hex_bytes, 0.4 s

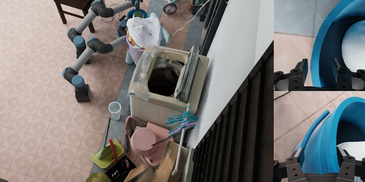R -103 2487 2219, 16 70 70, 72 -57 40, 50. L 16 2464 2393, 16 97 -19, -14 -16 -98, 38. Camera 2698, 0 89 46, 100 0 0

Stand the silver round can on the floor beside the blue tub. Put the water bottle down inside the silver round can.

7E47F25898017D97FA68D75790460782A7ED8068DF
